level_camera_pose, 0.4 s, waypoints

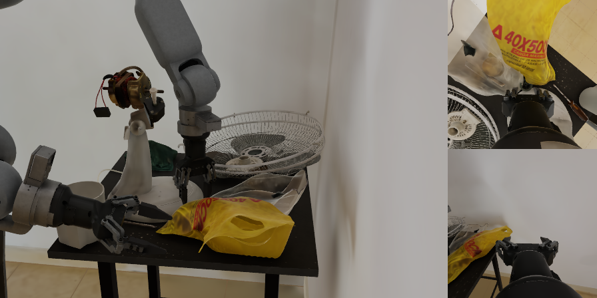R -90 436 704, 96 28 0, 0 -1 -100, 102. L -70 582 1075, -1 100 -7, -86 -5 -51, 55. Camera 618, 0 38 93, 100 0 0
R477609426596528500500499400102 L483646519499600493414495449055

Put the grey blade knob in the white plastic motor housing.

L483647518499600493413496451056
